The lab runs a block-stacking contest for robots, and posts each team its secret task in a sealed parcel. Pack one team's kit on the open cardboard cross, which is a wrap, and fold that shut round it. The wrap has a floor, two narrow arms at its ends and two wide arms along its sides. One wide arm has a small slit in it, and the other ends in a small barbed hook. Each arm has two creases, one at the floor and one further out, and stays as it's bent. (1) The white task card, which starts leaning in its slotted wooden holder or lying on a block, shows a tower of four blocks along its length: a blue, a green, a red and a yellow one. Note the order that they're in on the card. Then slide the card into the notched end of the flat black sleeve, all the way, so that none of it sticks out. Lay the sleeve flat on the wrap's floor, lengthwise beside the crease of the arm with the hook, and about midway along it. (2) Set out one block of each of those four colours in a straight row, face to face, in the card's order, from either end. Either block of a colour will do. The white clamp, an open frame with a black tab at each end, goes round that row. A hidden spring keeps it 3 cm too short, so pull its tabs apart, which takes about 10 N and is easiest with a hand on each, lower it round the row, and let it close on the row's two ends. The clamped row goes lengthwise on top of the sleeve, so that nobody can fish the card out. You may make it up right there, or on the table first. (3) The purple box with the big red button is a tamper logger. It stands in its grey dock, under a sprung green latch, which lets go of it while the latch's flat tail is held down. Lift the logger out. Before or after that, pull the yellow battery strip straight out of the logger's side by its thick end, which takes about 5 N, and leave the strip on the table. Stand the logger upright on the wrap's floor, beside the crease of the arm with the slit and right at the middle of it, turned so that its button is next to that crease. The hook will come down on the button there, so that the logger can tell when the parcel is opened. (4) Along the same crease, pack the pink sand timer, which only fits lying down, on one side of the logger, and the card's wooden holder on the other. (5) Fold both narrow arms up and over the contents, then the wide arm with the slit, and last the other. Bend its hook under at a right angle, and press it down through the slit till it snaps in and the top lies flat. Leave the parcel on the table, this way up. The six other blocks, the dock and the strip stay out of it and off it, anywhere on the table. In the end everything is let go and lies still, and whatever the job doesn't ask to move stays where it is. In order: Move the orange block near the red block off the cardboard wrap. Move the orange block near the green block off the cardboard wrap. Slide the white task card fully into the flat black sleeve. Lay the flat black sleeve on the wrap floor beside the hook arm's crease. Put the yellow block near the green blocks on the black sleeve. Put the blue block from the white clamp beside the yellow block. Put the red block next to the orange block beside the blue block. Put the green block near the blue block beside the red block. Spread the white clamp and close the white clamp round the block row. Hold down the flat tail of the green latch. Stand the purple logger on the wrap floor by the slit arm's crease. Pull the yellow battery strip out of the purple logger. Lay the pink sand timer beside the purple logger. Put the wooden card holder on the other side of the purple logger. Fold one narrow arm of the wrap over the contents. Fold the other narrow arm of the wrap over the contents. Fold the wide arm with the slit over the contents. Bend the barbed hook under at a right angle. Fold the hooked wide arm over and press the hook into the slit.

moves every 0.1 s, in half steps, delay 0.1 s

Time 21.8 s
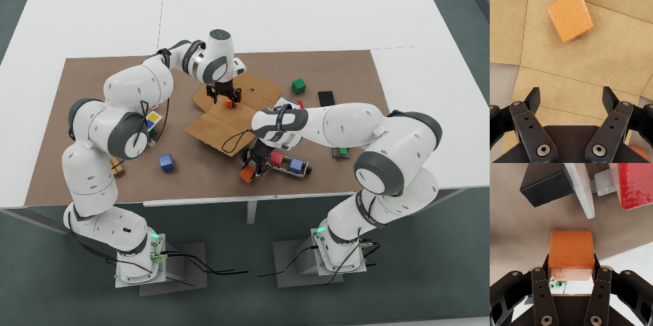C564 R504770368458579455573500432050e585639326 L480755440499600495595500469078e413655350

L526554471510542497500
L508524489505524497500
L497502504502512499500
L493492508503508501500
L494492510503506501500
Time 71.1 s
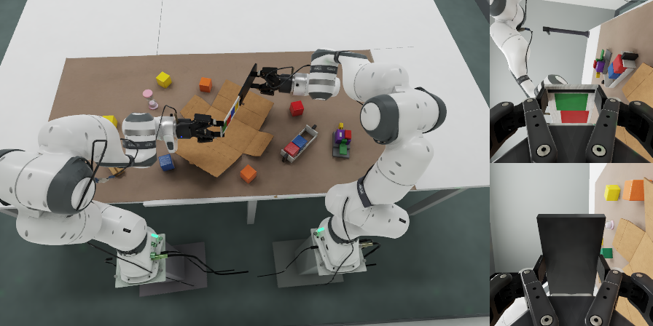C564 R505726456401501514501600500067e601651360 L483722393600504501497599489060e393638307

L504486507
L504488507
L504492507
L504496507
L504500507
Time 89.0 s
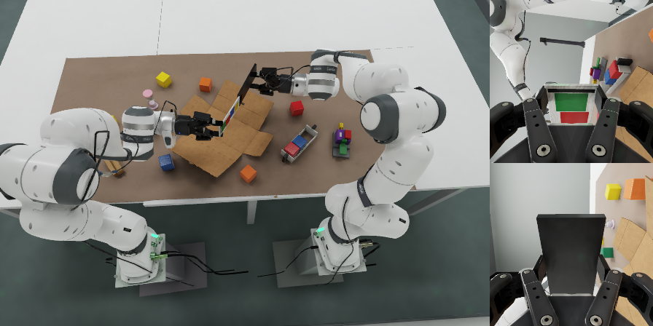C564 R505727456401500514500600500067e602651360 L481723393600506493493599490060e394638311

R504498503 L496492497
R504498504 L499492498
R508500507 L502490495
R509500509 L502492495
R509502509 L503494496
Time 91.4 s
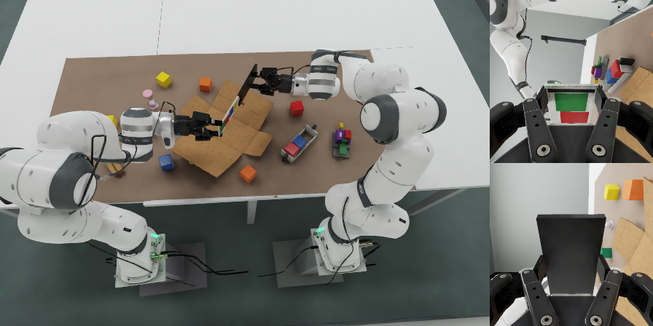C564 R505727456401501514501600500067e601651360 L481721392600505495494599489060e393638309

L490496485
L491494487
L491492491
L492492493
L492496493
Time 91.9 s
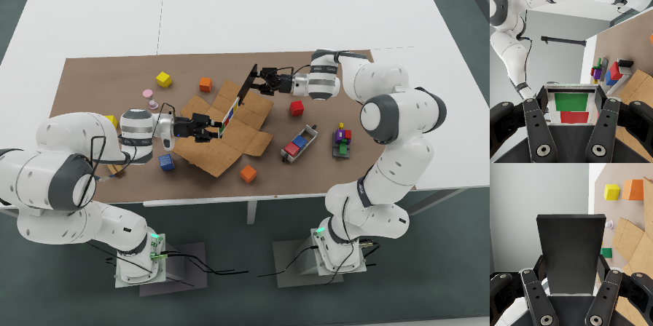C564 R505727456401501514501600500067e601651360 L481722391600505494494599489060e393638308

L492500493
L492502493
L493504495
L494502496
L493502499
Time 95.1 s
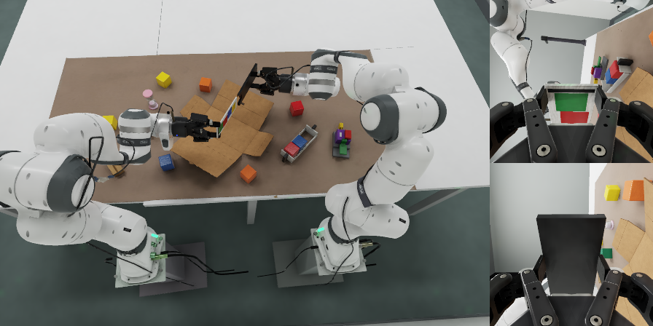C564 R505726456401501514501600500067e601651360 L479721391600505495494599491060e393638307

L506506521
L506506521
L506508521
L505508520
L505508515
L504506509
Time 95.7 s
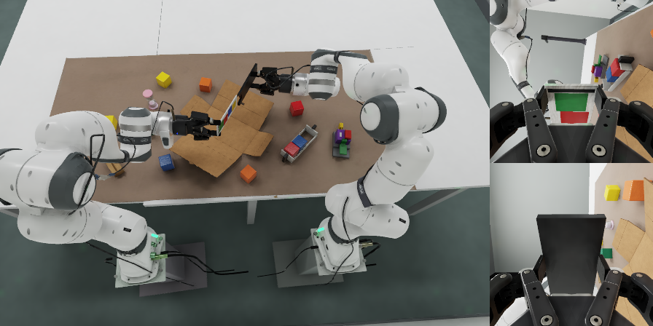C564 R505726456401501514501600500067e601651360 L480721393600505495494599491060e393638309

L504502503
hold
L501498497
L501496497
L501496497
L501498497
L501498497
L499498498
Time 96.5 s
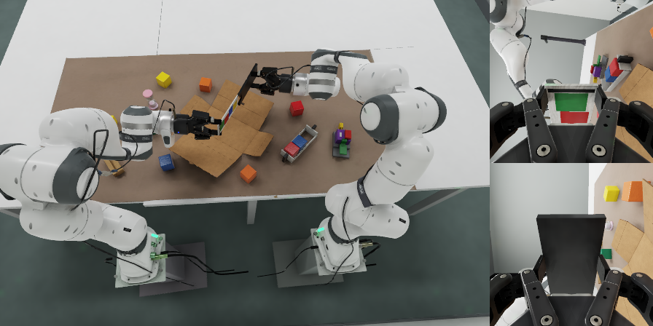C564 R505727456401501515501600500067e601651360 L480722394600505494494599489060e394638311

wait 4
L496498493
L495498489
L494498483
L492500479
L493500481
L495500485
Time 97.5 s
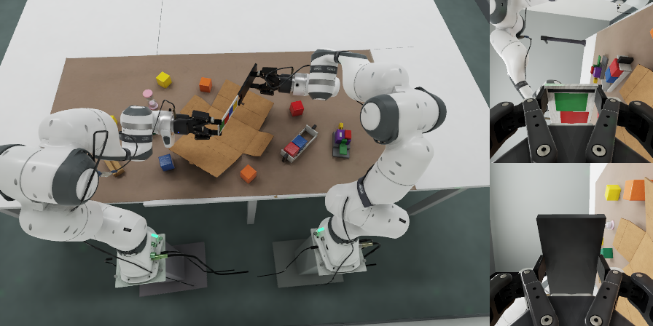C564 R505726456401501514501600500067e601651360 L480722394600505494494599490060e394638311

L498502487
L500504491
L500504491
L500504491
L500504491
L498504492
L498504492
L498504492
L499504494
L499502494
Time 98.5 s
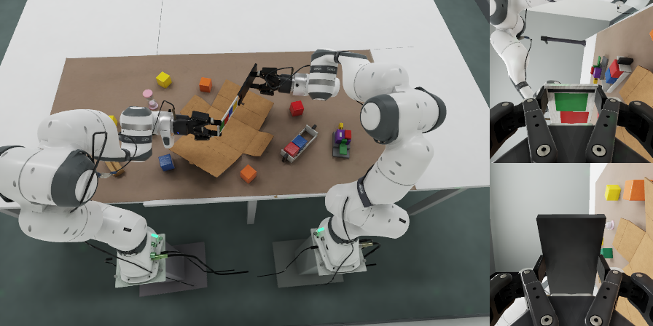C564 R505726456401501514501600500067e601651360 L480722393600505494494599490060e393638310

hold
hold
hold
hold
hold
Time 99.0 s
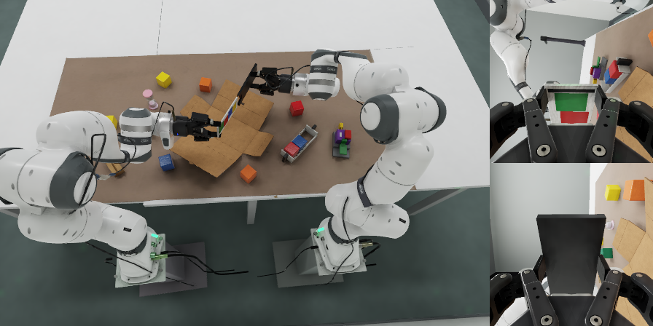C564 R505726456401501514501600500067e601651360 L480722392600506494494599490060e393638309

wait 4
L501500497
L497498490
L496498484
L494496479
L496496482
L496494487
L496494493
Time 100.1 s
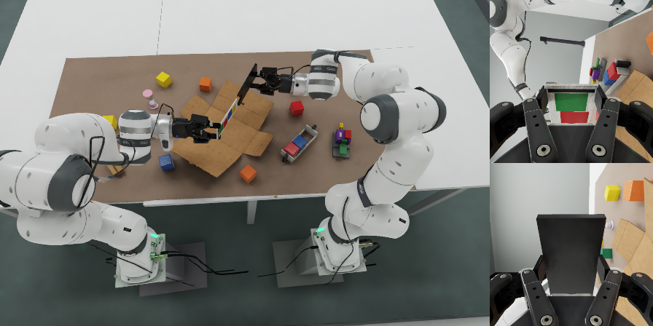C564 R505726456401501514501600500067e601651360 L479722390600506494494599489060e393638307

L498496496
L498498501
L499498503
L500500504
L499500507
L499500507
L499500507
L499500507
L501498506
L501498506
L501498506
L501498506
L501498506
L501500506
L501500506
L500500504
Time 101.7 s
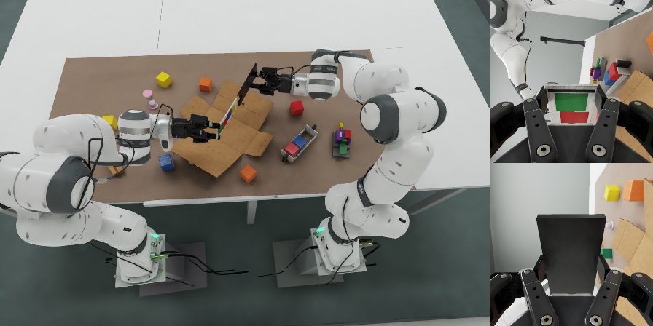C564 R505726456401501514501600500067e602651360 L479722390600506495494599490060e392638306

L502502504
hold
L501504502
L501504502
hold
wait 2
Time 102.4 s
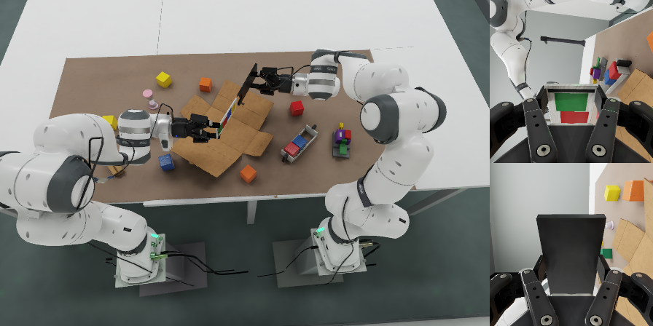C564 R505726456401501514501600500067e602651360 L479722391600506495494599490060e393638307

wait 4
L502498499
L501498502
L503498505
L503498505
L504500507
L504502509
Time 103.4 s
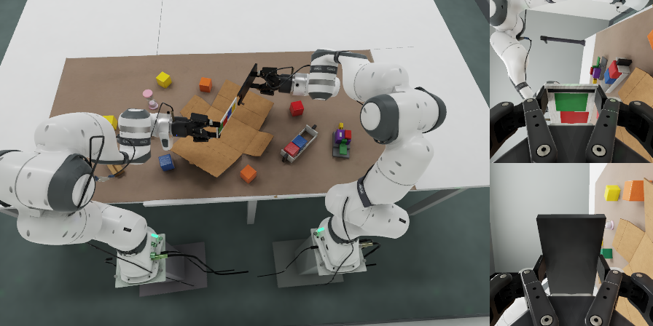C564 R505726456401501514501600500067e602651360 L479722391600506495494599490060e393638308

L504502509
L504502509
L504500509
L504500509
L504500509
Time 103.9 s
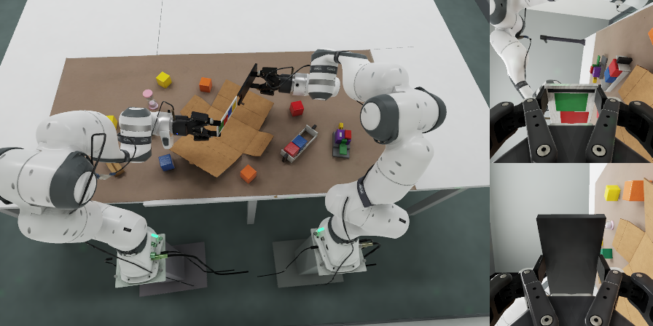C564 R505726456401501514501600500067e602651360 L480722393600506495494599490060e393638309

L504500509
L504500504
L504500503
hold
hold
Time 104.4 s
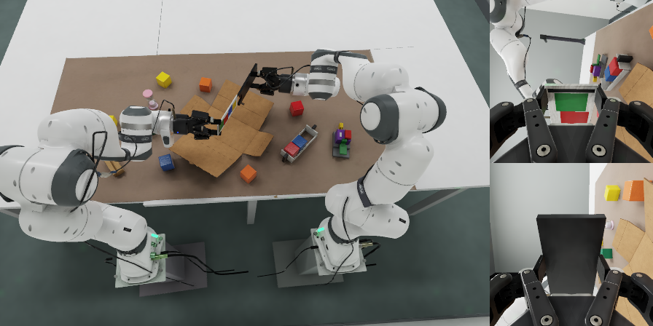C564 R505726456401501514501600500067e602651360 L480722394600506495494599490060e394638310

hold
L501500493
L498498487
L495498480
L492498475
L492500475
L494500474
L495498476
L495498476
L493496477
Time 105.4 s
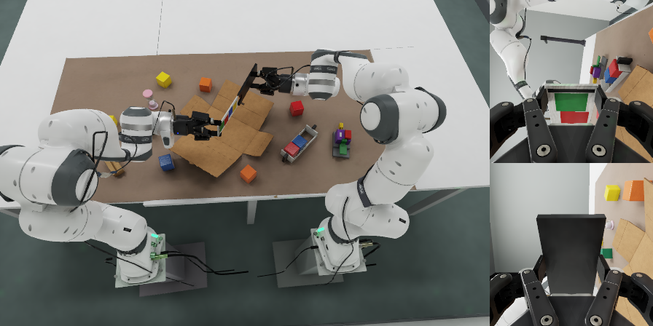C564 R505726456401501514501600500067e601651360 L480722393600506494494599489060e393638310

L494496479
L494496479
L494496479
L493494481
L495492485
L496494491
L496496497
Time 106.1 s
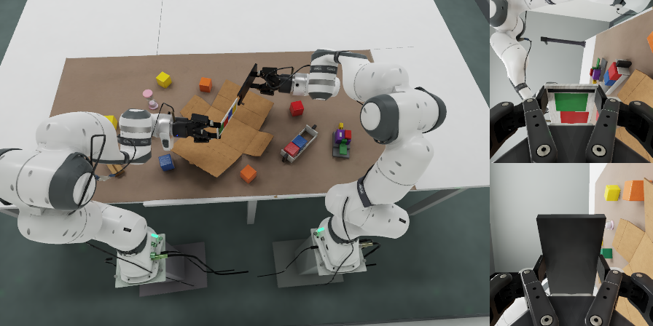C564 R505727456401501514501600500067e602651360 L480722391600505494494599489060e393638308

hold
L499504507
L499506507
L499506507
L501506506
L501506506
L501506506
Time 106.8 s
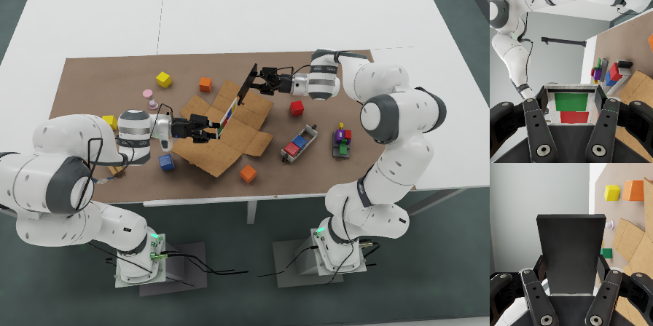C564 R505727456401501514501600500067e602651360 L479721390600505494494599490060e392638306

L503504505
L502504504
L502504504
L502504504
L502502504
L502502504
L502500504
L502498504
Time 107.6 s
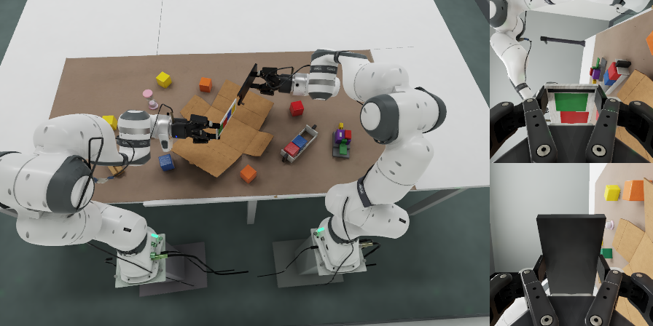C564 R505727456401501514501600500067e602651360 L479722390600506495494599489060e392638307

L502498504
L502496504
hold
hold
hold
hold
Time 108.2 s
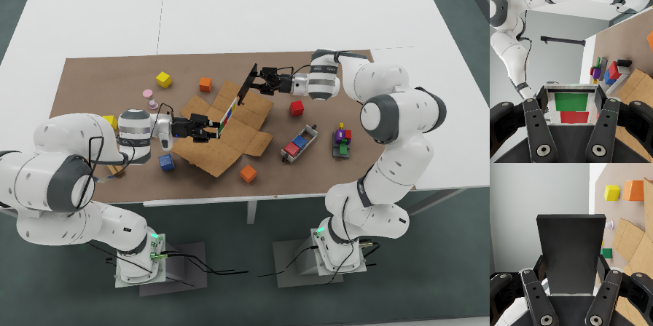C564 R505726456401501514501600500067e602651360 L479722391600506495494599490060e393638307

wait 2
L503500501
L504500503
L504500504
L505500506
L506500508
L506500508
L506500508
L506500508
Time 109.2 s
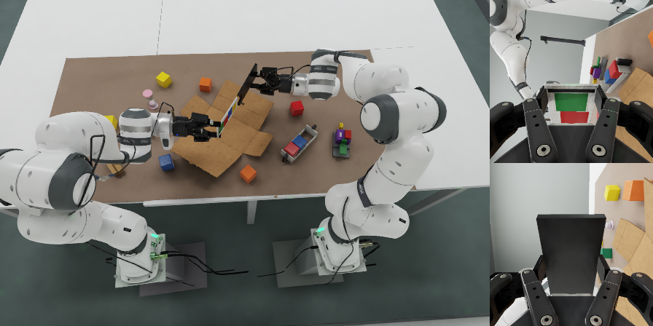C564 R505726456401501514501600500067e601651360 L480722392600506494494599490060e393638308

L506500508
L506500508
L508500507
L508500507
L507500505
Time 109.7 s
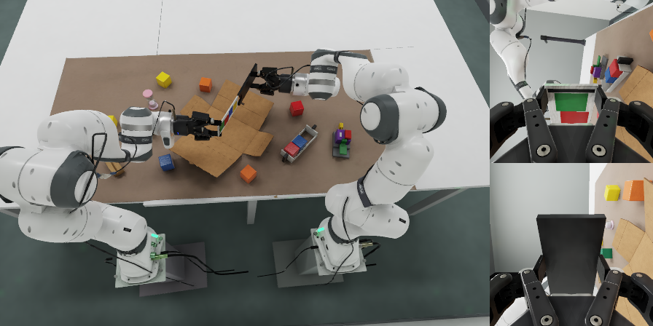C564 R505726456401501514501600500067e601651360 L480722393600506494494599490060e393638310

L504500504
L504500503
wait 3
L499500494
L496500488
L494498483
L491498478
L492500479
L494502483
L495504485
L496504488
L496504488
L496504488
L496504488
L496504488
L496504488
L495502489
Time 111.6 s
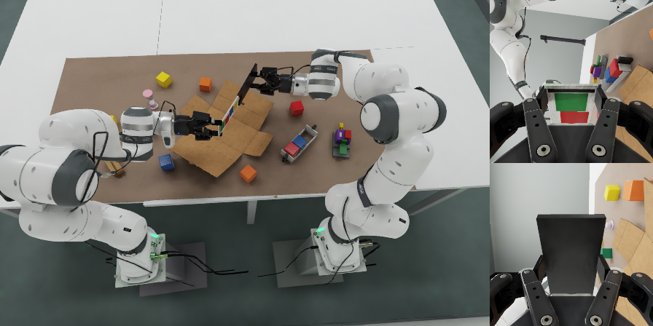C564 R505726456401501514501600500067e601651360 L481722393600506494494599489060e394638311

L496500493
L497496495
L498494496
L496494497
L496494497
L496494497
L496494497
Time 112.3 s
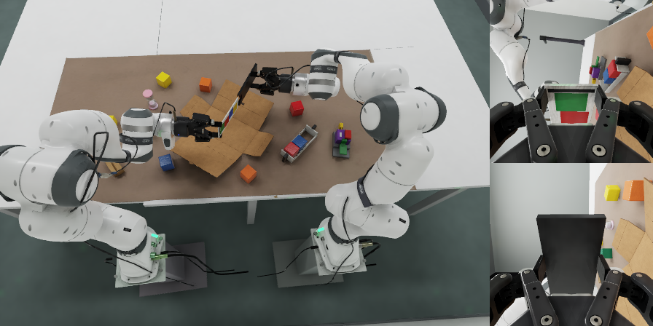C564 R505726456401501514501600500067e601651360 L481723392600506494494599490060e394638310

L497496499
hold
hold
hold
hold
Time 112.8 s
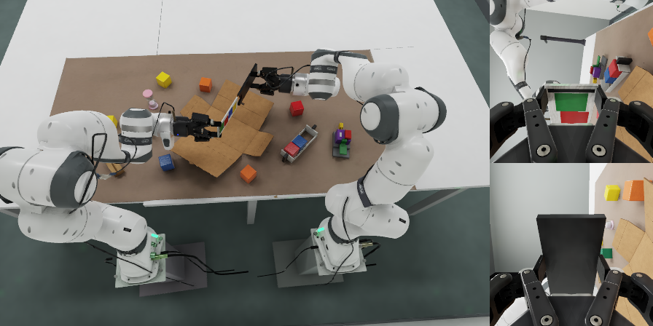C564 R505726456401501514501600500067e601651360 L480723392600506495494599490060e393638309

hold
L499500494
L498500487
L496498484
L495496480
L495496485
L496496488
L497496495
